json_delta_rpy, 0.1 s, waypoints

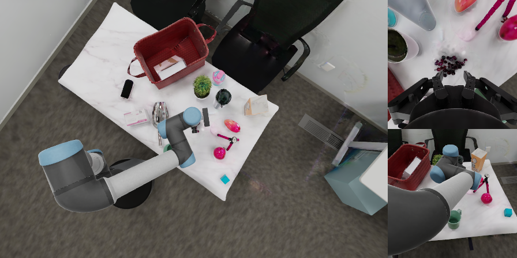R 383 450 117, 1 0 -100, 34 -94 0, 56. Camera 401 364 1154, 0 4 -100, 98 21 1

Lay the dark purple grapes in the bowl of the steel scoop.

{"arm": {"position": {"x": 0.3, "y": -0.8, "z": -1.6}, "rotation": {"roll": 0.3, "pitch": -0.3, "yaw": 0.2}}}
